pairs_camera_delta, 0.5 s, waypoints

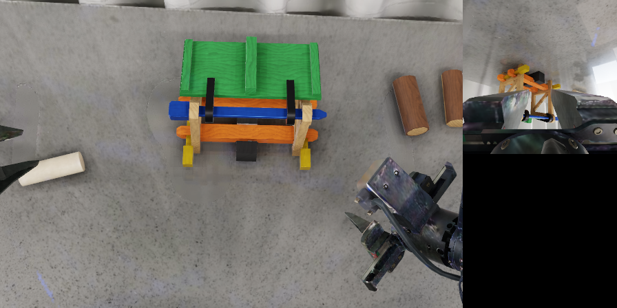R 160 67 733, -56 -19 80, -64 72 -27, 31. L -284 -6 800, 74 -20 64, -51 -79 35, 50. Camera 834, 0 -35 -94

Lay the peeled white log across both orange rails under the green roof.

R: position x=+0 y=+0 z=+0 rotation rx=+0.0 ry=-0.1 rz=+0.0 grip=+1 | L: position x=-48 y=+37 z=+43 rotation rx=+6.9 ry=+11.9 rz=+12.0 grip=-1
